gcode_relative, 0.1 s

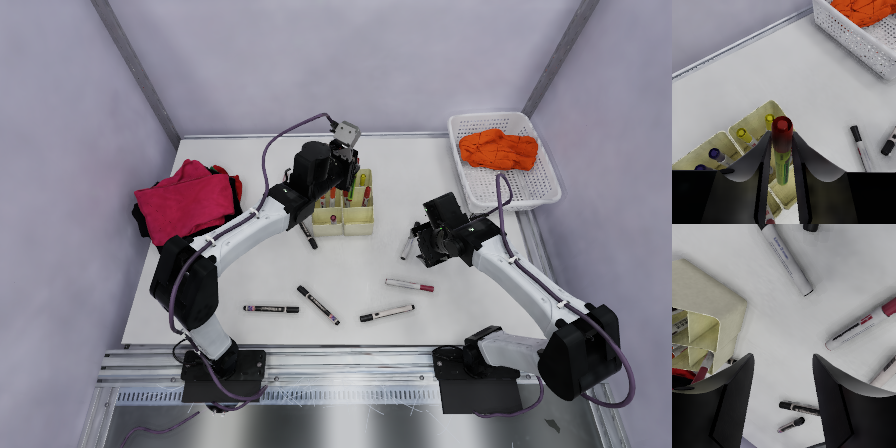R 261 -177 140, 47 2 -88, -81 -38 -44, 46. L 417 -17 265, 77 -58 -27, -60 -80 3, 16. Camera -160 16 970, 51 1 -86, 0 -100 -2

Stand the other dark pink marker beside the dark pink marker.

T1 G91 G1 X-9.1 Y-10.1 Z-13.0 A2.9 B5.0 C-5.9 S48.3
T2 G91 G1 X1.8 Y-0.7 Z-2.1 A0.1 B0.1 C0.0 S0.0
